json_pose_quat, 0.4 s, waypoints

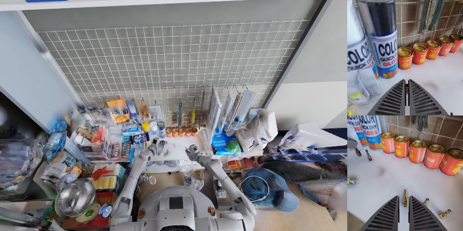R 610 -121 31, 67 30 -67, 44 -89 4, 20. L 678 87 71, 72 -36 -59, -43 -90 3, 6. Camera -51 -10 1281, 65 0 -76, -4 -100 -3
{"right": {"position": [0.610, -0.121, 0.031], "rotation": [0.074, -0.888, -0.217, -0.398], "gripper": 0.020}, "left": {"position": [0.678, 0.087, 0.071], "rotation": [0.111, 0.872, -0.190, 0.438], "gripper": 0.006}}

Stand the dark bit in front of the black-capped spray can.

{"right": {"gripper": 0.022}, "left": {"position": [0.691, 0.111, 0.046], "rotation": [0.082, 0.874, -0.201, 0.436], "gripper": 0.000}}
